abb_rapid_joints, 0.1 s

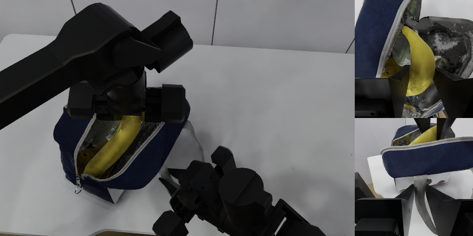R joints 54 69 20 28 0 -1, 210 -18 134, 55 76 -34, 81 -58 2, 16. L joints -46 112 116 -86 -15 -48, 305 56 191, 28 9 -96, 6 -99 -8, 31. Camera -32 -49 673, 57 3 -82, 6 -100 0
T_ROB_R: MoveAbsJ [53.8,69.0,20.4,28.4,-0.3,-0.9], vmax, fine, tool0;
T_ROB_R: g_MoveTo 15.6;
T_ROB_L: MoveAbsJ [-46.0,112.4,115.8,-85.8,-15.2,-47.8], vmax, fine, tool0;
T_ROB_L: g_MoveTo 31.5;

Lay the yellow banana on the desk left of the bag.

T_ROB_R: g_MoveTo 0.0;
T_ROB_L: MoveAbsJ [-46.5,109.9,119.7,-86.9,-15.2,-47.5], vmax, fine, tool0;
T_ROB_L: g_MoveTo 20.1;
